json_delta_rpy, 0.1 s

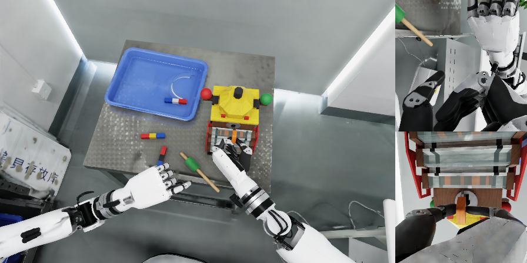R 504 -87 140, 98 -3 -22, 3 100 0, 11, tips -5 121 208, -5 149 201, -15 117 145, -33 120 143, -51 125 142. L 349 16 162, 11 -84 -53, 5 -53 84, 40, tips 86 95 177, 88 164 183, 74 120 126, 90 120 117, 107 125 111. Camera 220 -48 799, 40 9 -91, 21 -98 0

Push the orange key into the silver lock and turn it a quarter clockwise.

{"right": {"position": {"x": 1.0, "y": -0.2, "z": -0.3}, "grip": 0.00}, "left": {"grip": 0.45}}
